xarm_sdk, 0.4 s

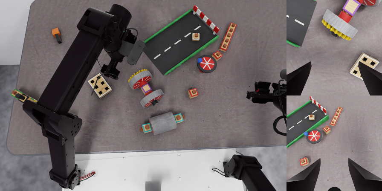R 246 -335 261, 68 -9 -72, -13 -99 0, 49. L 398 91 162, 11 -14 -98, -86 48 -16, 84. Camera 76 32 765, 30 -1 -95, -5 -100 0
right.set_servo_cartesian([245.6, -335.4, 261.1, -179.6, -43.6, -7.9])
right.set_gripper_position(456)
left.set_servo_cartesian([398.5, 90.7, 162.1, -170.6, -3.8, -119.7])
left.set_gripper_position(781)

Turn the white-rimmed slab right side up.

right.set_servo_cartesian([245.6, -335.4, 261.1, -179.7, -43.5, -7.9])
right.set_gripper_position(454)
left.set_servo_cartesian([395.9, 179.5, 117.1, -177.1, 0.1, -137.9])
left.set_gripper_position(793)
